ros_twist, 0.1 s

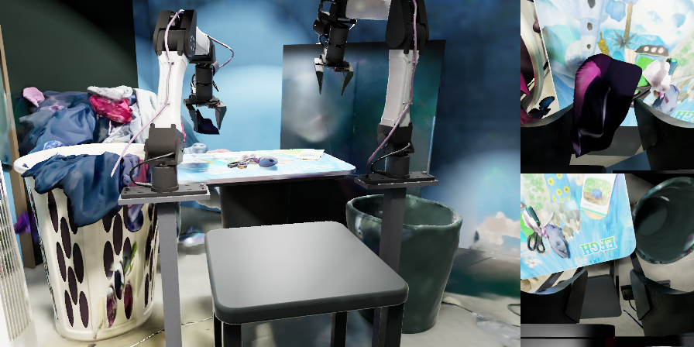R 285 -223 248, 38 -2 -92, -22 -97 -7, 65. L 386 176 126, 27 0 -96, 17 -99 4, 74. Camera -937 274 286, 95 -20 -24, -21 -98 0

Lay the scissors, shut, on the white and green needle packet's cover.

right_twist: {linear: {x: 0.021, y: 0.107, z: -0.067}, angular: {x: 0.06, y: 0.08, z: -0.23}}
right_gripper: {position: 0.064}
left_twist: {linear: {x: 0.030, y: 0.133, z: 0.002}, angular: {x: 0.05, y: 0.01, z: 0.10}}
left_gripper: {position: 0.034}
